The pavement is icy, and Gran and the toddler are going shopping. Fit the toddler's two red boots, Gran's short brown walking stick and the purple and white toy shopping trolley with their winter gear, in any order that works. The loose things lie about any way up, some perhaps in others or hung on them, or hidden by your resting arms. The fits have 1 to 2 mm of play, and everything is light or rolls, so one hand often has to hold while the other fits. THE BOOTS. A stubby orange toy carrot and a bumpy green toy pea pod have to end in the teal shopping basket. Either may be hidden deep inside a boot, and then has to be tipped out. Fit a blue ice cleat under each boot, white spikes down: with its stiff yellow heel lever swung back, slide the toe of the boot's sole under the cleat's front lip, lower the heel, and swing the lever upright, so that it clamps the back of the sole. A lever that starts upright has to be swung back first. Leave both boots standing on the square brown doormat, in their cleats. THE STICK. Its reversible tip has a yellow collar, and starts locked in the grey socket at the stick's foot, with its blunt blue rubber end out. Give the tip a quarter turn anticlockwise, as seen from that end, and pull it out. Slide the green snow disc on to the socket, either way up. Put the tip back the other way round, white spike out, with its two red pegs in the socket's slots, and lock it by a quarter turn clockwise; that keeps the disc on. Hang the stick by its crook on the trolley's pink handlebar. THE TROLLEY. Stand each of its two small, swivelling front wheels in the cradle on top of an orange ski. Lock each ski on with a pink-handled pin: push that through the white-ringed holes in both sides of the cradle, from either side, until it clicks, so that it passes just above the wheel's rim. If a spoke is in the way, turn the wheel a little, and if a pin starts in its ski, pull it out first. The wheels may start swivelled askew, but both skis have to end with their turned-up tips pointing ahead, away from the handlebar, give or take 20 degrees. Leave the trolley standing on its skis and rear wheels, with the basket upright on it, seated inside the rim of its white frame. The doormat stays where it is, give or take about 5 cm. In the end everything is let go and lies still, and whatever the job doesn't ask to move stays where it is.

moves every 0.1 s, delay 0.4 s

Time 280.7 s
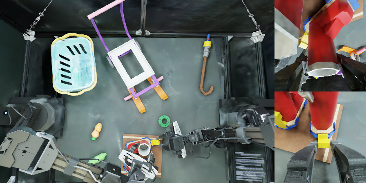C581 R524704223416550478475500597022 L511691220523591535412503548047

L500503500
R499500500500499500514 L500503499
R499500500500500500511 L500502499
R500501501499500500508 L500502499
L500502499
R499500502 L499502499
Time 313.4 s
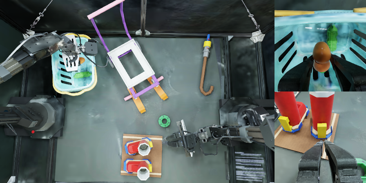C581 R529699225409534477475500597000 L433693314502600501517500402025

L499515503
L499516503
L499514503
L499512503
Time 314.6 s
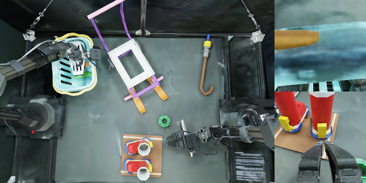C581 R529699225409534477475500597000 L433708314502600501517501402025

L499502503
L499501503
L499501502
L500500502
hold
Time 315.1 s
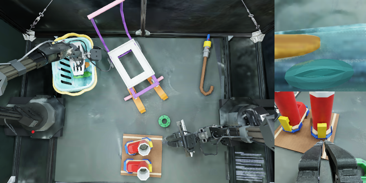C581 R529699225409534477475500597000 L433709314502600501518500402025

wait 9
R497499512508500497514 L501500501501501500514
R492497523515501495507 L501500500501500500512
R489492531518502494505 L500485500500500500509
R490490532517502494500 L501470499
R493490525512502496500 L501466500
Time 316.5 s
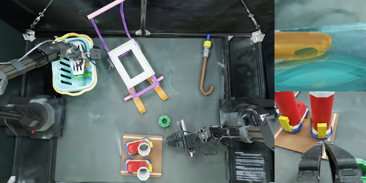C581 R529700225410537477474497596003 L432709315502600501518501402026

R495491525512501495505 L501464500
R496491527514500494505 L500461500
R497491525512500495500 L501465500
R499493526511500495500 L501464500
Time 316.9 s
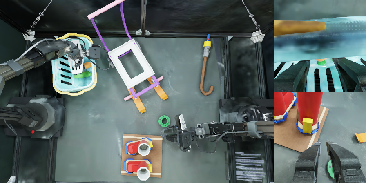C581 R527698235413548487474479594007 L432702315501600501518500402036

R501494528513499494500 L501461499
R500495525511500494500 L501464500
R503496529512499492506 L501479500
R505497532514498491506 L501491499
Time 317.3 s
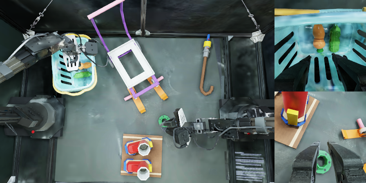C581 R528697243418557493470467589012 L432690315501600501518501402036

R509499538516497489506 L501496500
R511500539516497488500 L501497500
R514502538515496486500 L502497500
R515501537513495486500 L502497500
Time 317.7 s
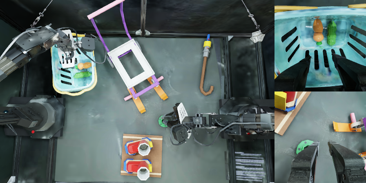C581 R530698252425566501462456581017 L432682315501600501518500402036

R518502537512494485500 L501497500
R520502537512494485500
R522503535510494485506
R524502534509493484506
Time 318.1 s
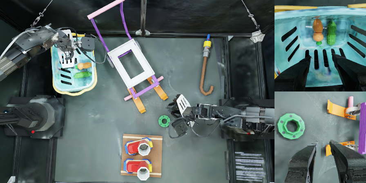C581 R536700264438578509447450568020 L432682315501600501518501402036

R515499523506496490500
R517499522504496490500
R521499524505492487500
R517498521503496490500
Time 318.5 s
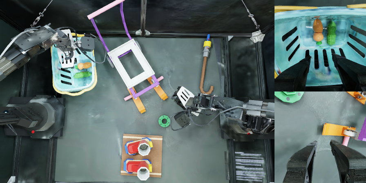C581 R544703276454587514430454554025 L432681315502600501518501402036

R520497520502495490500
R525497521503492487500
R520497518502495490500
R522496517501495489506
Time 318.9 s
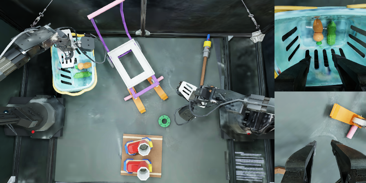C581 R552704283466593516420462547026 L432681315502600501518501402036

R528496517500491487506
R523496515499494490500
R523494514498495491500
R523494512498494490500
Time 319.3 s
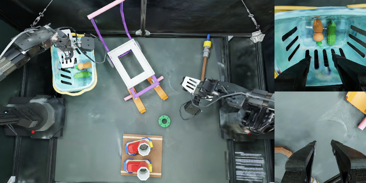C581 R560705287477596515411473537028 L432681315502600501518501402036

R525494512498494490500
R515494509499497494500
R512494506498497495505
R512495505498497495505
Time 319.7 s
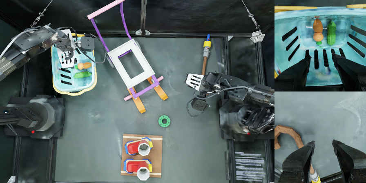C581 R569704291490599511405487528031 L432681315502600501518501402036

R513495506498497496500
R511495506498498497500
R509495505498498497500
R507495504499498497500
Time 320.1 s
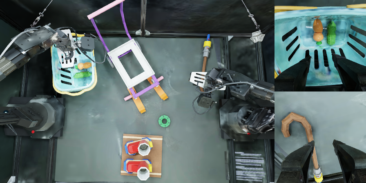C581 R575703293497600508403496523035 L432681315502600501518501402036

R507496504499499497500
R507496504499499498500
R507496504498498498500
R505496503
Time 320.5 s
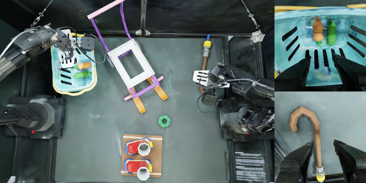C581 R578703294501600505402500519036 L432681315502600501518501402036

R502496503
R500497502
R500497502
R499497502
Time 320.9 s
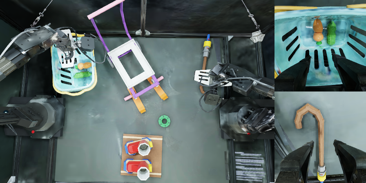C581 R581702295504600504401503516036 L432681315502600501518501402036

R500498502
hold
hold
hold
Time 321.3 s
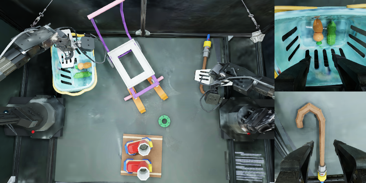C581 R581702295504600503401503517036 L432681315502600501518501402036

hold
R501510500
R502519500501500501500
R504523498
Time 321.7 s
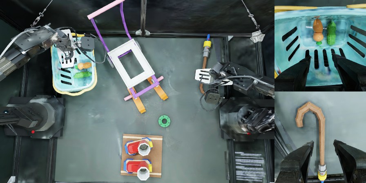C581 R581702295504600503401503517036 L432681315502600501518501402036

R505523496
R505521496
R505518497
R505514497
R505512496
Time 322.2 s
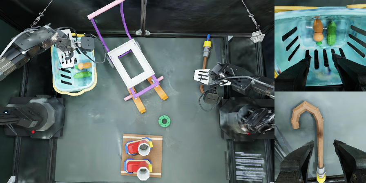C581 R580706296501600506401500516036 L432681315502600501518501402036

R505512496
R505512496
R505513496
R505513496
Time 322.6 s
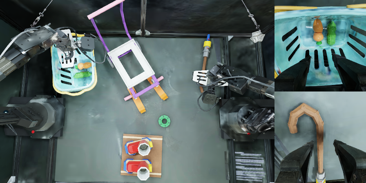C581 R580710296501600506401500516036 L432681315502600501518501402036

R506511496
R506508496
R506506496
R505505495
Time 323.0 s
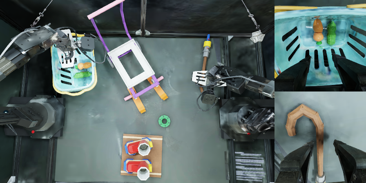C581 R580713296501600506401500516036 L432681315502600501518501402036

R505505495
R505505495
R504504496
R502502498
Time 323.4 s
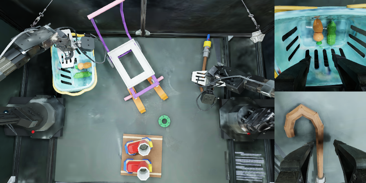C581 R580713297501600506401500516036 L432681315502600501518501402036

R501501499
hold
hold
R500500500500500501464
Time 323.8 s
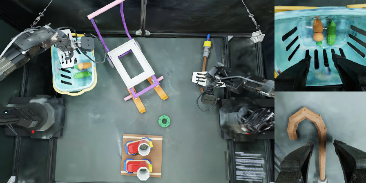C581 R581714296502600505401502517036 L432681315502600501518501402036

R500500499500500501464
R500500500500500501478
R499499500500500500487
R500499500500500500487
R500500500500500501487
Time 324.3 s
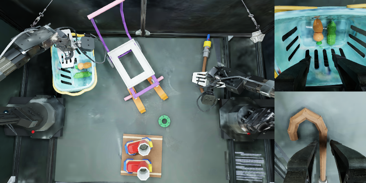C581 R581715295502600505401501517014 L432681315502600501518501402036

hold
hold
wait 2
R496485500500501501490 L513494495500496496500
R491471499500502502490 L526488489499491492500
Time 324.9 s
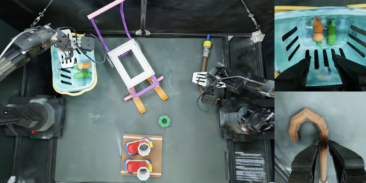C581 R581715295502600504401501517014 L432681315502600501518501402036

R488466500501502502490 L531485487498490491500
R477468499501504505490 L531484486497490491500
R468471495501506507490 L531483485497490491500
R462471494501507509490 L531482484497490491500
R471478496501505507490 L522487489498494493500
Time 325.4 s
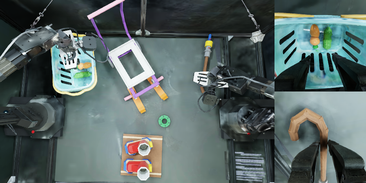C581 R581708294501600503402501519014 L439679311508600500526498403036

R471478494500505507490 L521489488497494493500
R467476492499506508490 L524489486496492493500
R462472488499507509490 L529488483495491491500
R471478491499505508490 L523490487497494493500
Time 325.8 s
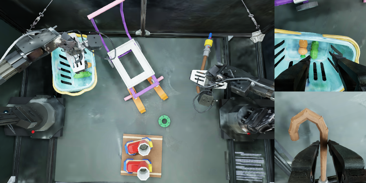C581 R572700292495600503404494527014 L448675306517598497536491407036

R472477488499504508490 L521492487497494493500
R469473486498506508490 L523492484495492493500
R465469482497506509490 L527492481494491492500
R473476487498503508490 L521494485496494494500
